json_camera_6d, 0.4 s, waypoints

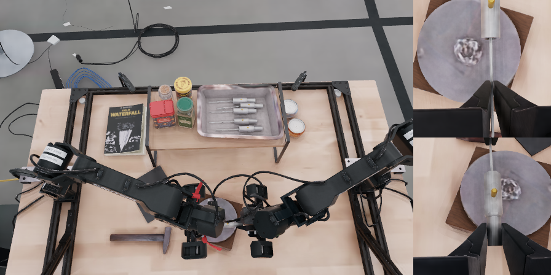R 94 238 924, -62 33 71, -2 -92 40, 12. L -13 239 919, 30 38 87, 3 91 -41, 2. Camera 1046, 0 -42 -91
{"right": {"position": [0.094, 0.238, 0.924], "rotation": [-0.783, -0.231, -0.578, -0.023, -0.917, 0.398], "gripper": 0.012}, "left": {"position": [-0.013, 0.239, 0.919], "rotation": [0.954, -0.149, -0.261, 0.030, 0.911, -0.410], "gripper": 0.002}}

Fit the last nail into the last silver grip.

{"right": {"position": [0.094, 0.238, 0.923], "rotation": [-0.777, -0.243, -0.580, -0.011, -0.917, 0.398], "gripper": 0.000}, "left": {"position": [0.002, 0.239, 0.919], "rotation": [0.955, -0.144, -0.261, 0.026, 0.912, -0.409], "gripper": 0.000}}
